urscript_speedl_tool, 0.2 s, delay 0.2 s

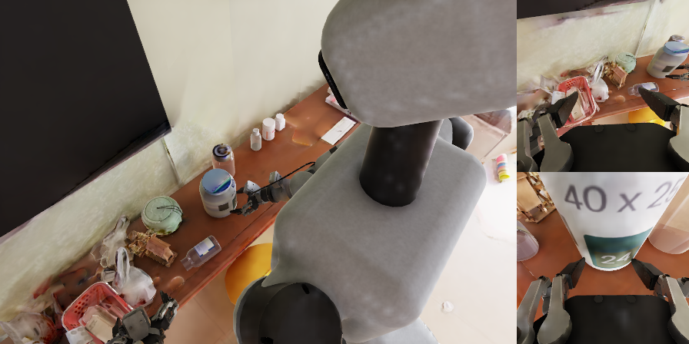R -94 971 552, -80 58 13, 17 1 99, 84. L -279 747 148, -46 59 66, 82 0 57, 100. Camera 995, 0 81 58, 100 0 0

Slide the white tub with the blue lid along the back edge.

speedl(in_tool([0.029, 0.009, 0.044, -0.04, 0.00, 0.01]), a=5) # right
rq_move(43) # right
speedl(in_tool([0.000, 0.000, 0.000, 0.00, 0.00, 0.00]), a=5) # left
rq_move(0) # left
